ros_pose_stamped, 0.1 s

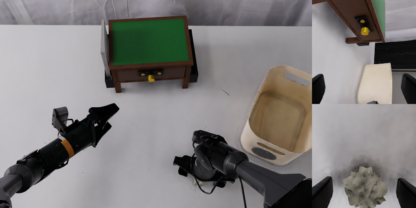R 245 -114 20, 0 0 -100, -30 -95 0, 76. L 358 137 159, 69 -66 -29, 10 -31 95, 90. Camera -9 8 972, 45 1 -89, 2 -100 0
right_pose: {position: {x: 0.2449, y: -0.1140, z: 0.0197}, orientation: {x: 0.989, y: -0.151, z: 0.001, w: 0.002}}
right_gripper: {position: 0.0755}
left_pose: {position: {x: 0.3580, y: 0.1373, z: 0.1586}, orientation: {x: 0.760, y: 0.256, z: 0.275, w: 0.530}}
left_gripper: {position: 0.0896}

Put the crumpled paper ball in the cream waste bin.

right_pose: {position: {x: 0.2439, y: -0.1150, z: 0.0188}, orientation: {x: 0.988, y: -0.153, z: -0.001, w: 0.003}}
right_gripper: {position: 0.0721}
left_pose: {position: {x: 0.3580, y: 0.1374, z: 0.1587}, orientation: {x: 0.760, y: 0.256, z: 0.275, w: 0.530}}
left_gripper: {position: 0.0906}
